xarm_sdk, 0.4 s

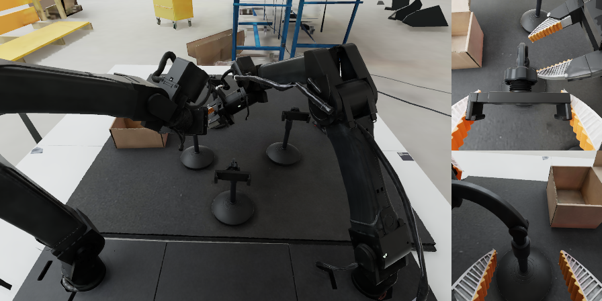R 411 80 151, -8 86 -51, 100 10 1, 61. L 328 109 196, 76 -2 -65, -3 -100 -1, 73. Camera -207 -4 561, 76 2 -65, 2 -100 0
right.set_servo_cartesian([410.6, 79.7, 151.3, 179.1, -59.3, 96.4])
right.set_gripper_position(570)
left.set_servo_cartesian([328.0, 109.0, 196.3, -179.3, -49.5, -2.1])
left.set_gripper_position(688)

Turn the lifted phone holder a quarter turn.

right.set_servo_cartesian([401.2, 107.9, 129.0, 181.8, -59.5, 102.9])
right.set_gripper_position(203)
left.set_gripper_position(542)
